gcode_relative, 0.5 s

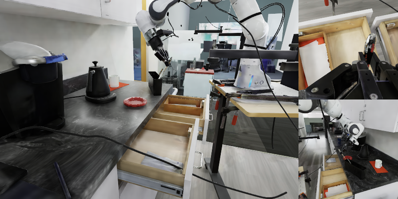R 505 59 407, -51 28 -81, 48 88 0, 15. Camera 562 1082 553, 5 -94 -34, -100 -5 0

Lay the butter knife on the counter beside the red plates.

G91 G1 X-15.7 Y8.6 Z59.7 A-0.1 B0.0 C0.0 S0.1
